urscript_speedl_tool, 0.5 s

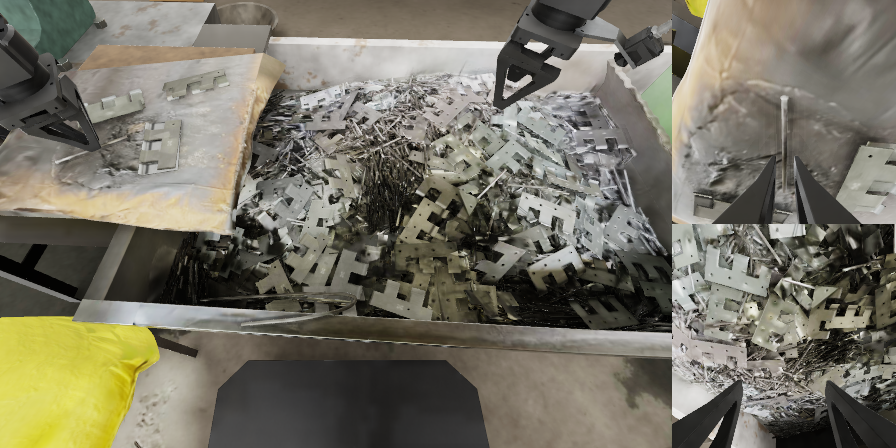R 236 257 369, -7 100 5, -52 1 -85, 66. L -348 299 314, 8 100 5, -51 0 86, 14. Base. Camera 503, 0 86 51, 100 0 0

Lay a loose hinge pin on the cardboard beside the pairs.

speedl(in_tool([0.000, 0.000, 0.000, 0.00, 0.00, 0.00]), a=5) # right
rq_move(87) # right
speedl(in_tool([0.006, 0.004, -0.061, 0.00, 0.04, -0.05]), a=5) # left
rq_move(193) # left
set_base([0.000, 0.000, 0.000])
